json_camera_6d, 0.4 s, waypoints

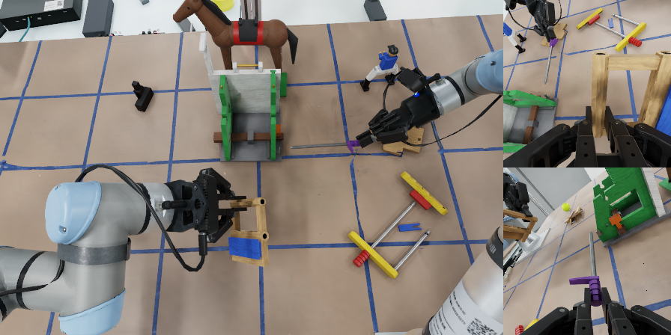R 271 -66 787, -83 48 28, -2 -52 85, 15. L -25 71 630, 67 5 74, 6 99 -13, 16. Camera 791, -5 -40 -91
{"right": {"position": [0.271, -0.066, 0.787], "rotation": [-0.556, -0.704, -0.442, -0.016, -0.523, 0.852], "gripper": 0.015}, "left": {"position": [-0.025, 0.071, 0.630], "rotation": [0.742, -0.131, -0.658, 0.064, 0.990, -0.125], "gripper": 0.016}}

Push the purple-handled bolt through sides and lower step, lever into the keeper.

{"right": {"position": [0.252, -0.079, 0.820], "rotation": [-0.526, -0.774, -0.352, 0.050, -0.441, 0.896], "gripper": 0.000}, "left": {"position": [-0.025, 0.071, 0.630], "rotation": [0.741, -0.130, -0.658, 0.062, 0.990, -0.125], "gripper": 0.000}}
